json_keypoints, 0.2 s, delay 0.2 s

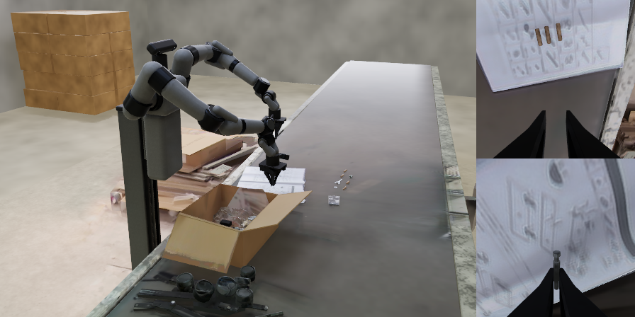R 423 126 56, 1 8 -100, 97 -26 -1, 5. L 350 392 176, 0 0 -100, -100 -2 0, 18. Camera 903 -1660 839, -32 89 -34, 94 34 0
{"right": {"points": [421.5, 116.9, 175.7, 411.2, 129.2, 56.1, 435.2, 122.8, 55.9]}, "left": {"points": [350.3, 391.9, 295.6, 331.0, 391.7, 175.6, 369.0, 392.3, 175.5]}}

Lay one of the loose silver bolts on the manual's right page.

{"right": {"points": [421.3, 127.6, 152.4, 414.1, 139.8, 32.8, 433.4, 134.8, 32.8]}, "left": {"points": [350.4, 391.9, 295.6, 330.5, 391.7, 175.7, 369.8, 392.4, 175.6]}}
